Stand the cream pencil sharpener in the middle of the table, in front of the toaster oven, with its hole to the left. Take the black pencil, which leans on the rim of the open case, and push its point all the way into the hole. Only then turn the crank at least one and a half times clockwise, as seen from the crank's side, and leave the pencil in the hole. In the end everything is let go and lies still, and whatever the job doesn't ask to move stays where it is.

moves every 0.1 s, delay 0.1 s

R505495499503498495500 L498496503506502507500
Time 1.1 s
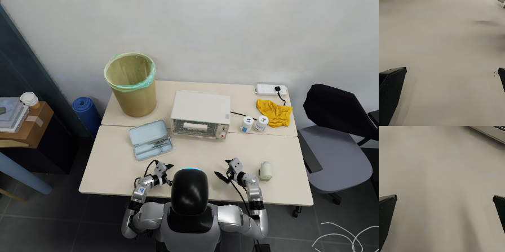C557 R541762361430540559568509573082e574746289 L490768356583528548555473421082e443756291

R510491498506496489500 L496491507512504515500
R517483498511493481500 L494484512521507525494
R520478498514491477500 L492480515526510530494
R524475497515488474500 L490477517530513536493
R526473497516486472500 L489475518531516539500
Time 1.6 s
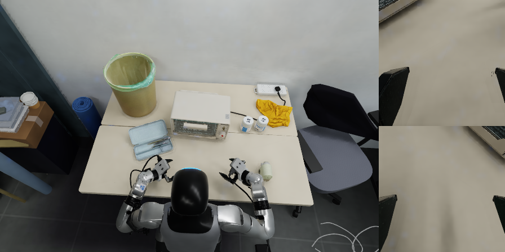C557 R548757359436551557558483580082e579739288 L487762361577542549546518413075e437750298

R527473498516485470500 L489477518530518541495
R528474498516484470500 L488480519529519541500
R530479498515483470500 L487486519528522541495
R531482497514482470500 L485491520526523541500
R531487497513481470500 L484496520524525542494
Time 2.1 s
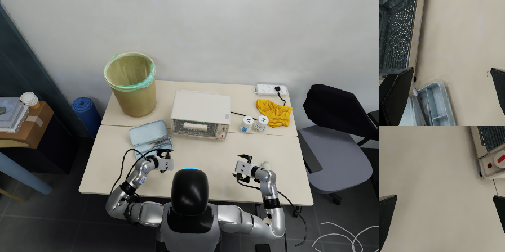C557 R559748356448567553519448583082e583730288 L483753370561561550489569429067e430737310

R531489497512481470500 L484500520522526543500
R531493497511480471500 L483505520520527543495
R531494497510479471500 L482508520518528543500
R531498497509478471500e504480506 L481511520516530544495
R532501496508477471500e503478507 L481513520514531544500
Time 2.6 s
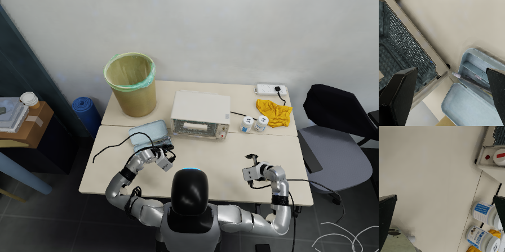C557 R571746354463578550472439574082e585725290 L479753377543575551428563469060e432729319

R530504495506476472500 L480516520511532543494
R529505495504476473500 L480518520510532543500
R530507494502475473500 L479519519507533543495
R531509493501475473500 L478518519505534543500
R532512491499475473500 L476517520503534543495
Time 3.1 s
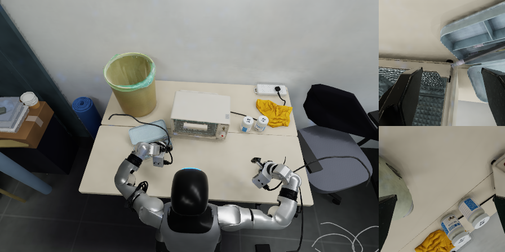C557 R585747353483587546421460546082e586717295 L475760386519585549405502532051e441722332

R532513490497475473500 L474516521501533544500
R534514487494477473500 L475513521500531541494
R533510490494478474500 L477511520499529538500
R530505493496482478500 L480512515498522529495
R524502497498486482500 L481514510497517522500
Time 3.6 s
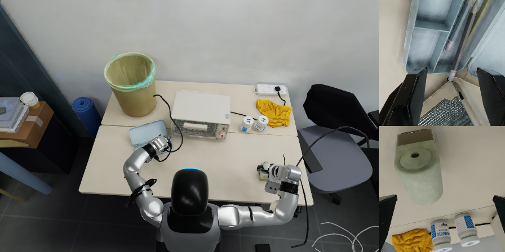C557 R596752348499593536402493516082e585710297 L470767393494588547445458572043e450712339

R511500501500492492500 L484506508499508512500
R506497504501497496500e498489499 L491497508502503506500
R504496503e498491499 L495492507503499502500
R502497502 L498490508504499500500
R503498501 L499489509504499500500
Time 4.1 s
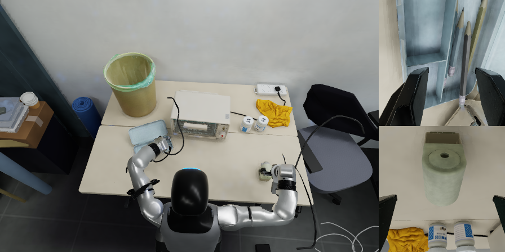C557 R598752348502594535400499508082e584706296 L466771393488589545455455577042e454708340

R503497501 L499489509504499500500
R503497501 L499492507
R502497501 L499495504
L500497502
L500498502
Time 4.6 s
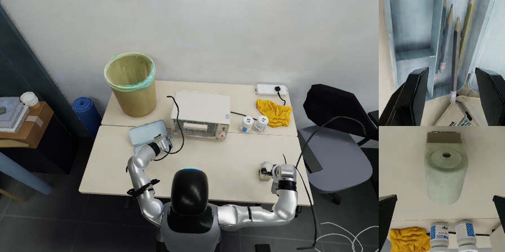C557 R599752348503593536400500510082e584705296 L466769395488587547455453576042e455708340

hold
hold
hold
hold
R499511506498500500500 L509498504501500502477
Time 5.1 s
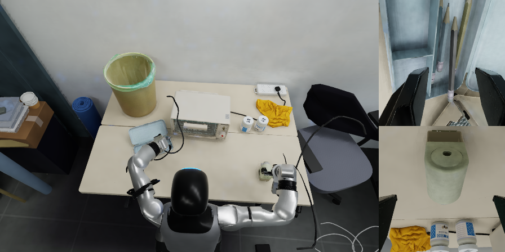C557 R599752348503593536400500510082e584706298 L466768395487587548455452575042e457708341

R498521512495499500500 L518497509502499503477
R500538511492500500492 L522500516503498505488
R506554502488502498492 L519504521503496505500
R507543500492502498492 L507508517502496503500
R505527502496500498495 L493509512502496502500
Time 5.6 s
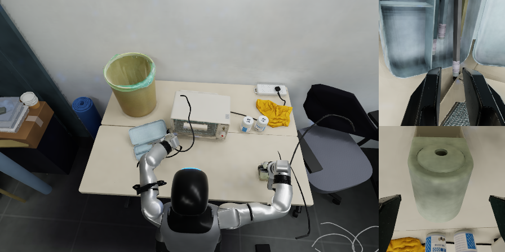C557 R598764355501595532400498509073e584712304 L478769401484585551458447574019e466711344

R503513500 L489506505501497502500e506502501
R500506500 L494504502e505499500
R498503499 L494502500
R498502500 L494501500
R498502500 L496500500
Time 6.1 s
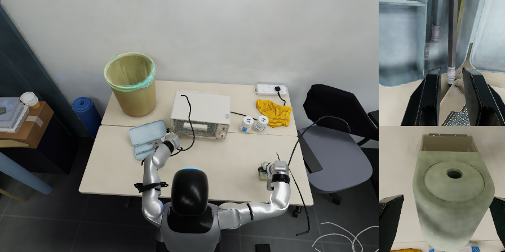C557 R599767355503595530400500509071e584713306 L476771403482584551457447573019e470712344

R498501500 L497500500
R498501501 L497499500
R498501501 L498499500
hold
hold
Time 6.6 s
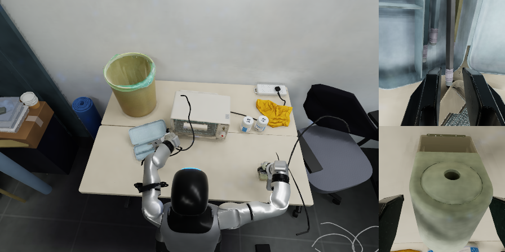C557 R599767355502595530400500508071e584714306 L475771403481584551457446572019e470712344

hold
R500500500500500500460 L498504500499501499500
R500500500500500500460 L497507500
R500500500500500500460 L497509502
R500500500500500500460 L496509504
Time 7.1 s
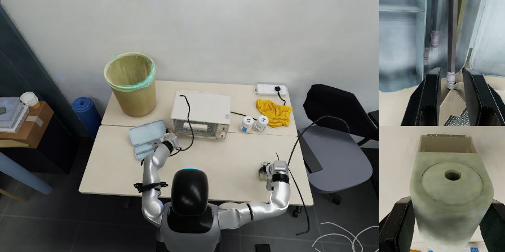C557 R599767355502595530400500508047e584713306 L474772403482584551456447573019e470713344

R500500500500500500460 L496507505
R500500500500500500460e500491500 L497506504
R497492500500502500490e499487500 L497505503e509502500
R494486499499504501490 L498505502e509501500
R480479499497511501490 L498503501
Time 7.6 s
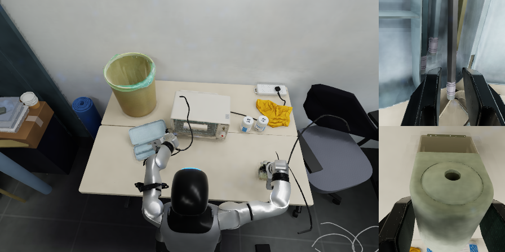C557 R598765355503595530401500510047e584711306 L474775404483584551457447573019e472716344

R467474502497516502490 L497501501
R445477504497523505490 L499500501500500500482
R432482507497528506490 L500499501500501500482
R425489504495535507490 L500499501500500500495
R423496499492538507490 L500500500500500500495
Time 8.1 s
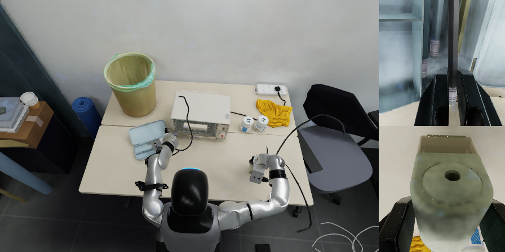C557 R577756360512596526410500543047e582710311 L474775405483585551457447573007e473715344

R428500498493537504490 L499492500500500501495
R431499501496537502490 L499485500
R435498502497538500490e463487549 L499477499
R439501501497539497490 L498475498
R443509498495540495490 L495474494500494495495
